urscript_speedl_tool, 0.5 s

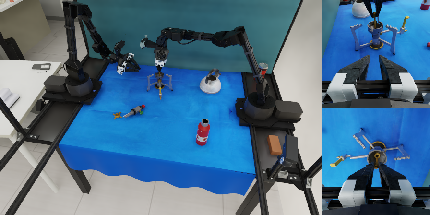R -16 665 985, -18 98 -3, 13 5 99, 9. L -141 697 1030, 91 29 -31, -33 4 -94, 18. Camera 792, -1 70 71, 100 1 0

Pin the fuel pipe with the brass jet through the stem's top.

speedl(in_tool([0.000, 0.000, 0.000, 0.00, 0.00, 0.00]), a=5) # right
rq_move(255) # right
speedl(in_tool([-0.016, -0.005, 0.007, -0.01, -0.01, -0.03]), a=5) # left
rq_move(167) # left
